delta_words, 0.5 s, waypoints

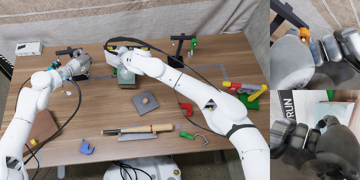R -42 838 594, 40 82 40, 69 2 -72, 17, tips -46 -147 237, -45 -173 238, -21 -138 141, 0 -139 138, 20 -145 131. L -262 801 621, -26 21 94, 96 0 26, 28, tips -51 143 235, -51 181 236, -21 140 139, 0 142 135, 20 148 127. Camera 1030, 0 88 47, 100 0 0

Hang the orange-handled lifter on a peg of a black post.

R right 1 down 16 tipaway 0 close 17t500500500i500501500 L close 28t500499500
